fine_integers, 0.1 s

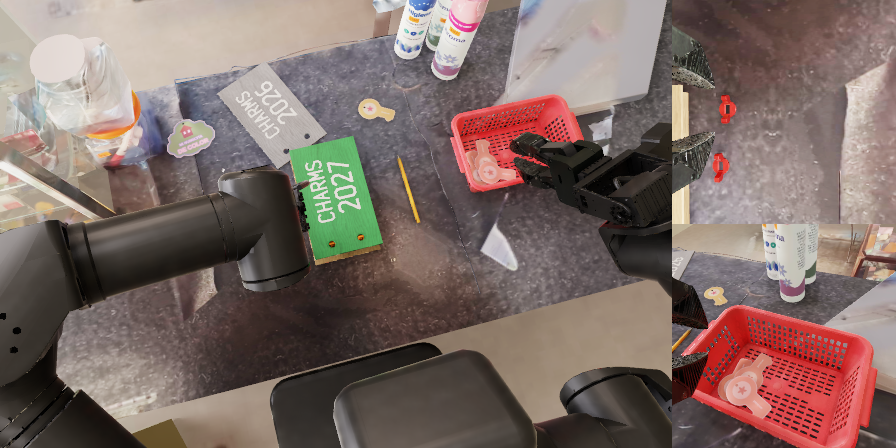R 412 -319 144, 61 20 -77, -73 -25 -64, 23. L 363 95 67, 0 0 -100, 100 -1 0, 41. Camera 166 54 931, 25 -6 -97, -25 -97 0
41177,-31860,14413,-20582,14686,-5373,2342,36314,9548,6704,-22337,-22035,-6,4124

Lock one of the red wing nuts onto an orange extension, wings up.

41175,-31837,14424,-20586,14686,-5388,2390,36146,9331,4561,-22263,-22123,-13,4248
